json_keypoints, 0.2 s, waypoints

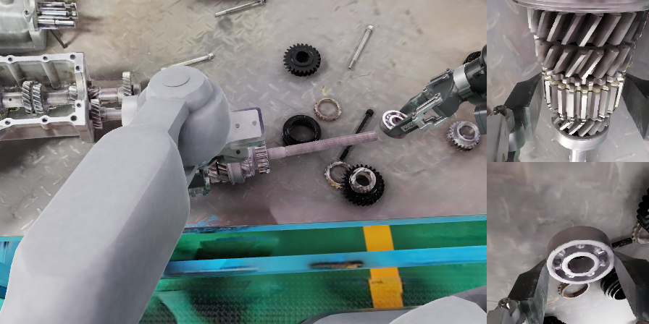R 375 109 54, 4 50 -87, -82 52 26, 52. L 319 449 30, 26 4 -97, -96 -11 -26, 56. Camera 10 389 710, 42 -2 -91, -5 -100 0
{"right": {"points": [370.3, 48.9, 158.4, 404.5, 90.0, 45.1, 345.8, 127.1, 63.6]}, "left": {"points": [287.6, 444.1, 145.5, 282.2, 444.5, 19.7, 355.3, 453.0, 39.7]}}

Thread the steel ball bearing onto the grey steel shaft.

{"right": {"points": [373.9, 39.0, 170.0, 387.1, 95.3, 63.6, 366.5, 115.4, 76.4]}, "left": {"points": [287.5, 443.9, 145.5, 301.5, 446.5, 25.0, 335.9, 450.4, 34.4]}}
